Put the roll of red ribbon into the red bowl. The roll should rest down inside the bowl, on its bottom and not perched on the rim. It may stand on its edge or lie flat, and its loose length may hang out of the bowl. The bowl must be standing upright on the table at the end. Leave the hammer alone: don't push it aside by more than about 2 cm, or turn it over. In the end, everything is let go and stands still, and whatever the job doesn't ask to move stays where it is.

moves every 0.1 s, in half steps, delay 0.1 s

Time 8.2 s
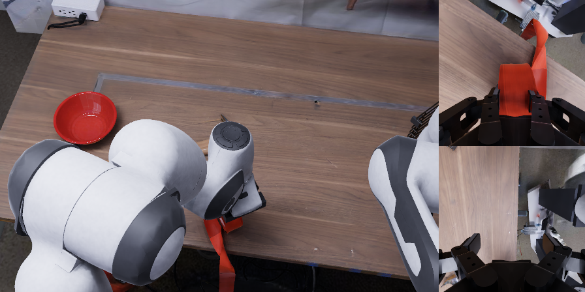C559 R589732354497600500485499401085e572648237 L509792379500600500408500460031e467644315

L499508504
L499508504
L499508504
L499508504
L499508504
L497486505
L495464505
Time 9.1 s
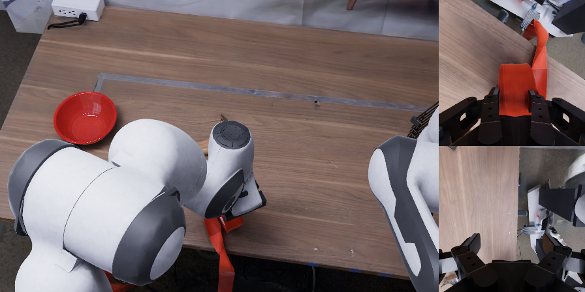C559 R589732354497600500485499401085e572648237 L509792379500600500409500460031e467644314

L461354524500504500490
L444338533502506498490
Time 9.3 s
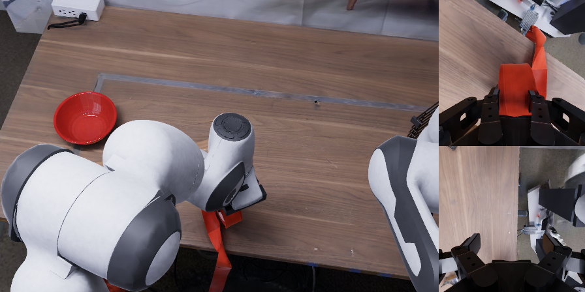C559 R589732354497600500485499401085e572648237 L508786381499600499409499459031e465643311

L429362537502508498490
L420396536499508496490
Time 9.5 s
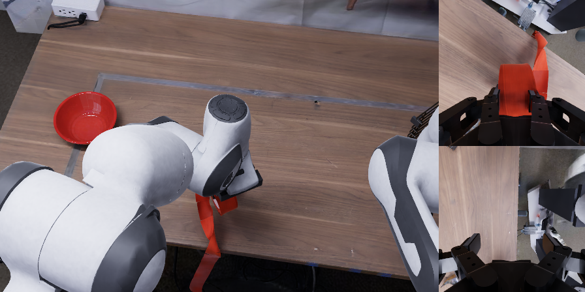C559 R589732354497600500485499401085e572648237 L504776385498600500409498460031e461641305

L422426534497508496490
L448456518495508497490
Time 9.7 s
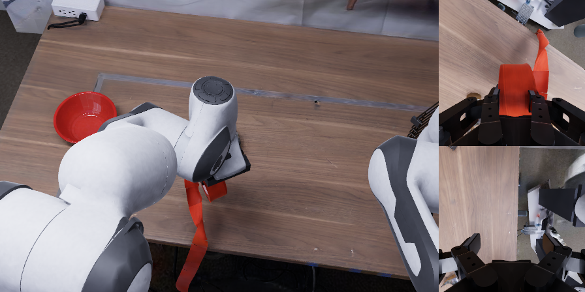C559 R589732354497600500485499401085e572648237 L498769390498600501408499460031e457640300

L451470521495508497490
L448476528498508498490
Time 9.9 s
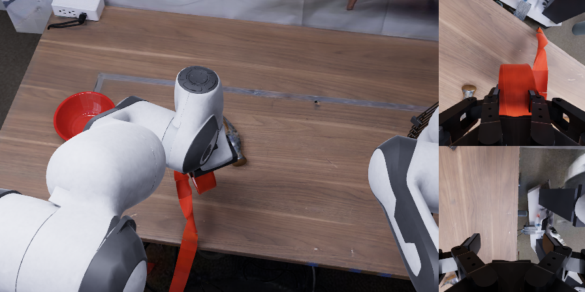C559 R589732354497600500485499401085e572648237 L493766392499600501408499461031e456640299

L437478538498510498490
L448482530496508499490
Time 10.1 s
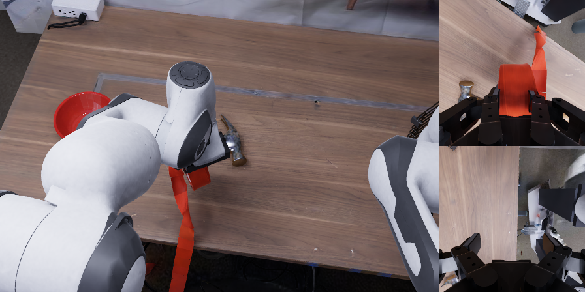C559 R589732354497600500485499401085e572648237 L489765395499600502408500461031e455640300

L444486535496508499490
L441490541496510499490
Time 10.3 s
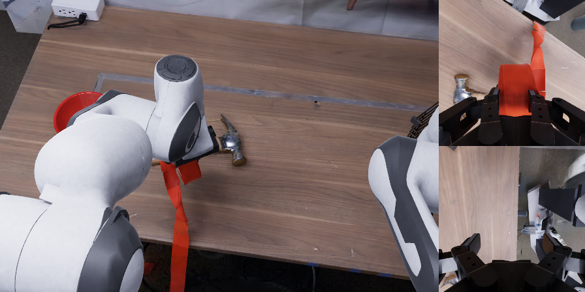C559 R589732354497600500485499401085e572648237 L484765398500600502408500462031e455640300

L434490548496510501490
L451490536496508501490
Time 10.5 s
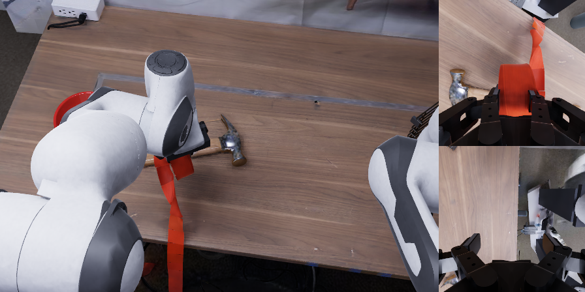C559 R589732354497600500485499401085e572648237 L480765401500600502407500463031e455640302

L447490538496508501490
L446490542496510499490
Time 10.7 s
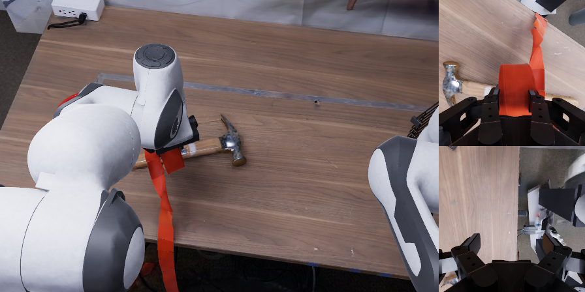C559 R589732354497600500485499401085e572648237 L475765405499600502407500463031e455640304

L435490550496512499490
L449490538496510499490
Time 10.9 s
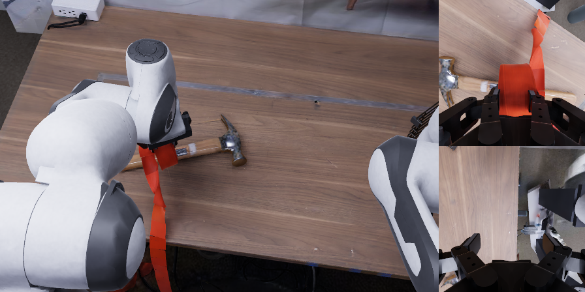C559 R589732354497600500485499401085e572648237 L471765408499600502407500464031e455641306

L447490540496508499490
L448490542496508499490
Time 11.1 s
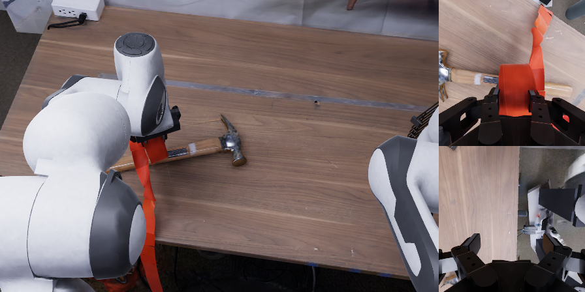C559 R589732354497600500485499401085e572648237 L465765411499600502406499465031e454641309

L441488549495510497490
L457486537495508497490
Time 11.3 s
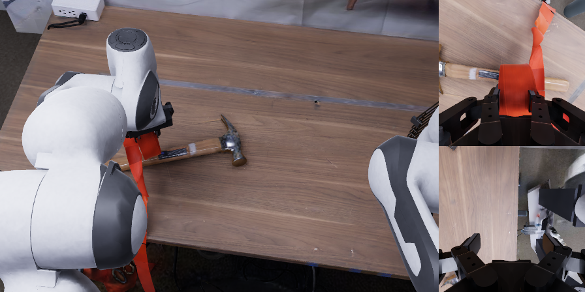C559 R589732354497600500485499401085e572648237 L461765415498600502406499466031e454642312

L454488541495508497490
L452488544495508495490
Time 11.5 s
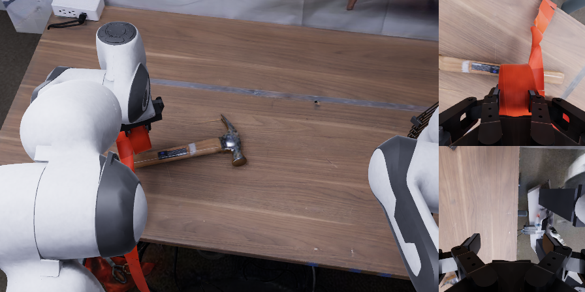C559 R589732354497600500485499401085e572648237 L455765419497600502406498466031e454643315

L445486551497510494490
L461486540497508492490
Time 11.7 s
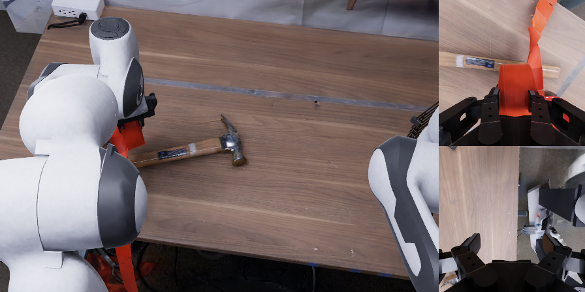C559 R589732354497600500485499401085e572648237 L451765421497600501405497468031e454644317

L460486542497506492490
L458488547497508492490
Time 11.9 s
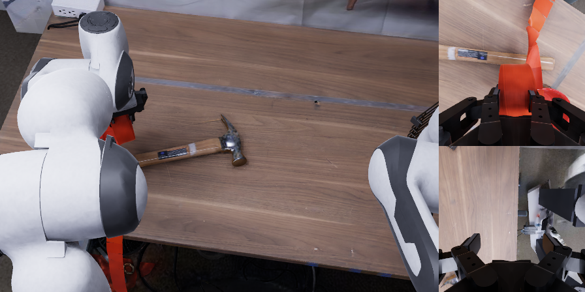C559 R589732354497600500485499401085e572648237 L446765425496600502405497468031e453645320

L449486554497508492490
L464486542497506490490
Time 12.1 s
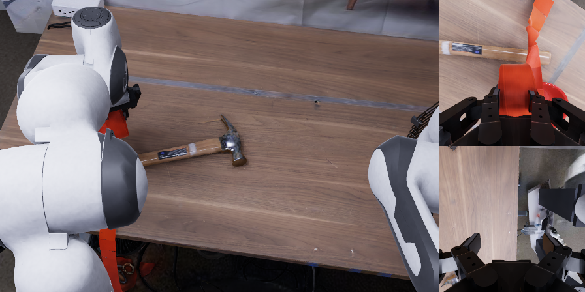C559 R589732354497600500485499401085e572648237 L442765428496600501405496469031e453646323

L460490544497506490490
L459492549497508490490
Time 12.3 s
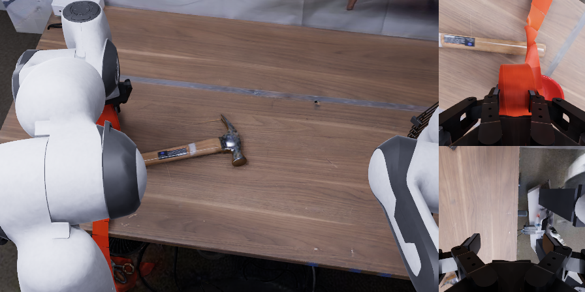C559 R589732354497600500485499401085e572648237 L437766431496600501405496470031e453647326

L452492556497508490490
L466490545499508490490
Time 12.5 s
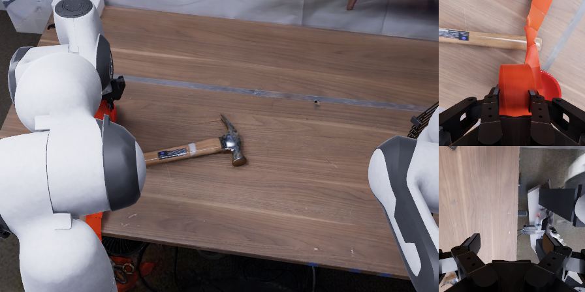C559 R589732354497600500485499401085e572648237 L432766434496600501405496471031e452649329

L468498545499508492490
L474504542499508490490
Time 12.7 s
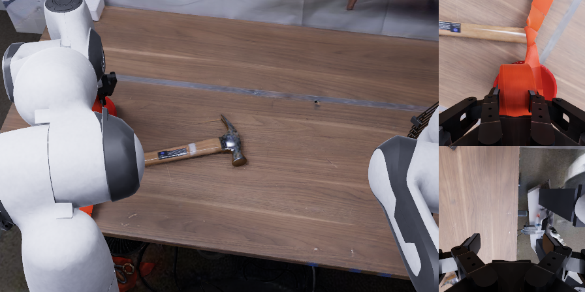C559 R589732354497600500485499401085e572648237 L427767438496600500404496472031e451651334

L478506540499506490490
L481504537499506490490
